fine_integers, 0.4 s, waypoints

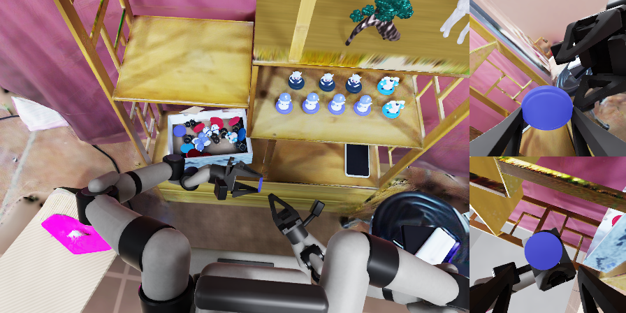R 280 -59 167, 73 61 30, 39 -1 -92, 58. L 318 -12 182, -15 -99 -1, -70 11 -70, 43. Camera -28 40 1135, 41 1 -91, 6 -100 1
27958,-5857,16737,-12665,3965,-9760,5789,31813,-1225,18186,5889,-17763,16483,4258

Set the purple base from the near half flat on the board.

31239,-2964,18355,-12650,3847,-9826,5732,31836,-1227,18270,5862,-17770,16481,3786
